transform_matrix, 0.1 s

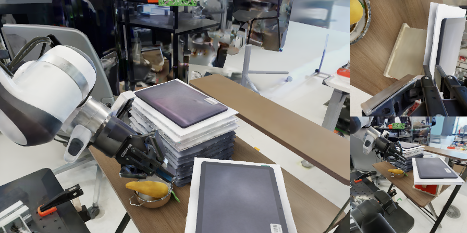R 500 -42 151, 57 -59 -58, 46 -36 81, 13. Camera 240 -432 572, 50 70 -51, 81 -58 0
matrix: 0.683 0.459 0.568 0.500 0.727 -0.357 -0.586 -0.042 -0.066 0.813 -0.578 0.151; gripper: 0.013

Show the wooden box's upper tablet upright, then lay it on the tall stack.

matrix: 0.780 0.408 0.475 0.483 0.621 -0.405 -0.671 -0.087 -0.082 0.818 -0.570 0.133
